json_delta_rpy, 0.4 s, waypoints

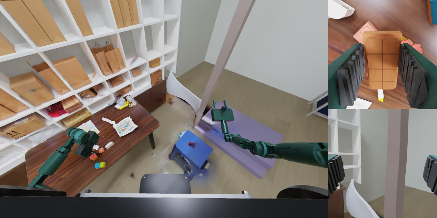R 677 -452 244, 94 0 33, 0 -100 1, 80. L 328 522 89, 2 10 -99, -99 17 0, 32. Base. Camera 61 1 891, 64 1 -77, 1 -100 -1

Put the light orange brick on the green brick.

{"right": {"position": {"x": -0.3, "y": 0.0, "z": -0.1}}, "left": {"position": {"x": -58.4, "y": -33.3, "z": -16.5}, "rotation": {"roll": 0.0, "pitch": -0.2, "yaw": 14.3}, "grip": 0.33}, "base": {"forward": -0.1, "left": 0.0, "turn_left": 0.1}}
